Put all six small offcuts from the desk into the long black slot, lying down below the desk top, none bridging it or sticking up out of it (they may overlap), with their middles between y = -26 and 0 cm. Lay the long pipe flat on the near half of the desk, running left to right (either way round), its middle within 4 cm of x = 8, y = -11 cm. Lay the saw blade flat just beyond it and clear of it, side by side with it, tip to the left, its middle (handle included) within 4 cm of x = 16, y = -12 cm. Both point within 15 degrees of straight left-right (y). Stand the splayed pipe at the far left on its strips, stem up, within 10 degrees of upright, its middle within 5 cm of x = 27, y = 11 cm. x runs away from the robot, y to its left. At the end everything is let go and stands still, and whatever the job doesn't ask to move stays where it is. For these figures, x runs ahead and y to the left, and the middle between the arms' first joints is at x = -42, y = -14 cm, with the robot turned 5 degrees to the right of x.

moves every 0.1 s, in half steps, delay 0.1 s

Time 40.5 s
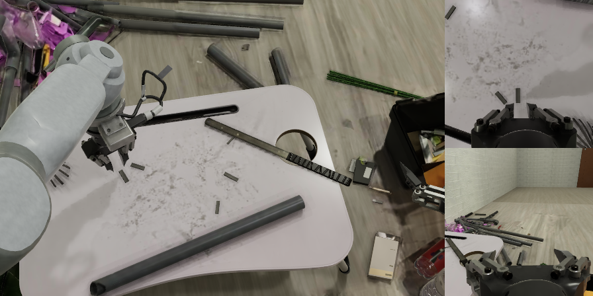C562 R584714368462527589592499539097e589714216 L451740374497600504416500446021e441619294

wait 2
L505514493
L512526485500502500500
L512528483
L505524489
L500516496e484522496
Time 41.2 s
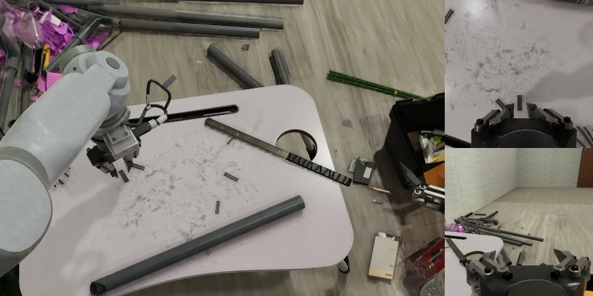C562 R584714368462527589592499539097e589714216 L453744372498600504415500447021e441620294

L500512498e480522496
L506508501
L504508500
L502510498500500500479
L502512496500502500479
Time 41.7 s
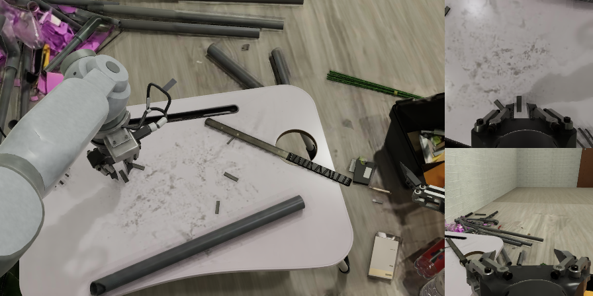C562 R584714368462527589592499539097e589714216 L452746372497600504415500447020e439623294

L501512494500502502488e488520497
L501510494498500502493e486520496
L505510493498498498493
L503510492498500498493
L502496498500496498493
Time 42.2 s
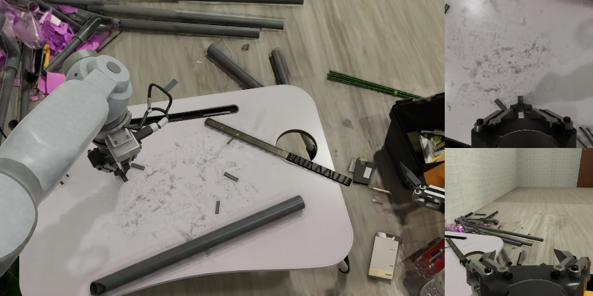C562 R584714368462527589592499539097e589714216 L452746373497600505415500447007e437625293

L501480504500492498493
L495480526506470497493
L490484549515450494493
L486494553517442492493
L486496551517442492493
